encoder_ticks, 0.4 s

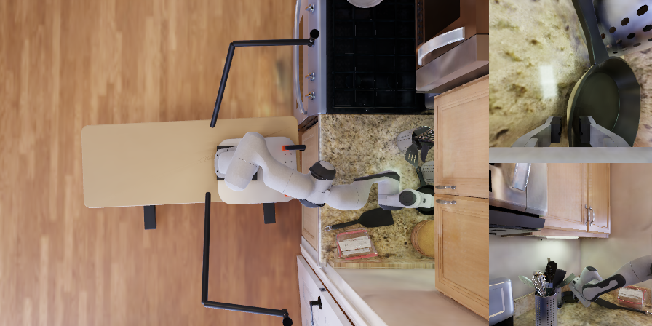R joints -25 87 29 -40 -39 150 -37, 845 -171 22, 48 -6 -88, 87 -12 48, 20. Camera -6 -58 1995, 0 3 -100, 100 1 0
1769,3035,2382,1591,1601,3751,1628,20

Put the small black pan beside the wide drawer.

1775,3038,2383,1599,1611,3745,1613,22
